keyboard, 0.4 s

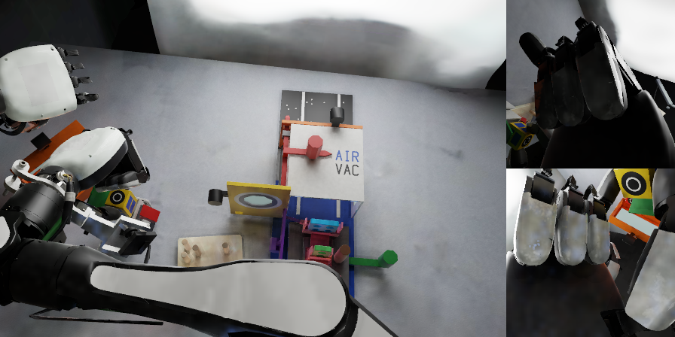R -197 596 220, -30 95 8, -23 1 -97, 28, tips 46 98 68, 50 44 73, 28 75 5, 41 72 -10, 52 72 -28. L -304 584 371, 9 100 0, 89 -8 44, 42, tips 35 -104 74, 36 -36 77, 22 -73 10, 36 -72 -4, 50 -71 -18. Camera 731, 0 91 41, 100 0 0

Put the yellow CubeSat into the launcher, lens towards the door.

R> a1 f5 w4 i1 j1 x28 L> a1 r2 w1 z6
